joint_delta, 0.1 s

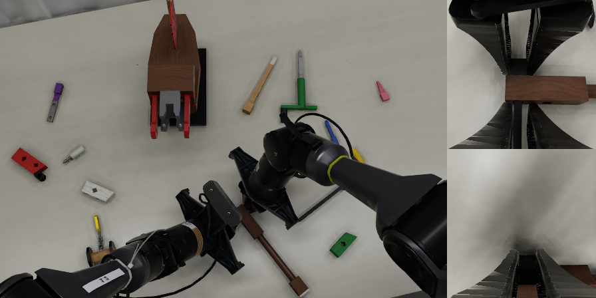R joints 32 117 -67 21 47 78, 275 -64 18, -13 22 -97, -87 -49 0, 14. L joints -47 112 -41 34 -17 -22, 248 -18 18, 31 -56 -77, -88 -48 0, 13. Camera 76 18 904, 33 -4 -94, -13 -99 0

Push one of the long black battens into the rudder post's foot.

R500499500500500500512 L500500500500500500499
